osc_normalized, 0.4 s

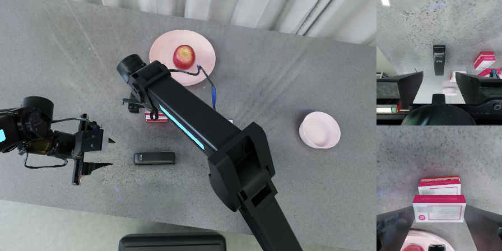R 428 63 67, 21 -1 -98, 5 100 0, 65. L 285 178 102, 2 -70 -72, 100 3 0, 56. Camera 150 7 715, 33 -6 -94, 0 -100 6

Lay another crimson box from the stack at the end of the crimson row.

[-0.017, -0.090, 0.004, 0.002, -0.003, 0.142, -0.47, 0.000, 0.000, 0.000, 0.000, 0.000, 0.000, -0.32]
